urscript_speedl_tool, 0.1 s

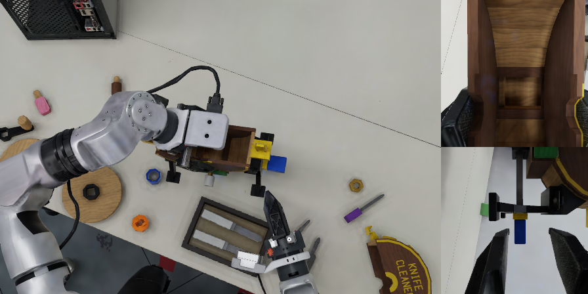R 83 810 168, -28 -4 96, -17 -98 -9, 33. L -12 754 242, 61 79 -2, -18 12 -98, 62. Camera 942, 0 95 30, 100 0 0

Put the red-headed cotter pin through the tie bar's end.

speedl(in_tool([0.000, 0.000, 0.000, 0.00, 0.00, 0.00]), a=5) # right
rq_move(151) # right
speedl(in_tool([0.047, -0.091, 0.108, 0.14, -0.25, -0.60]), a=5) # left
rq_move(187) # left
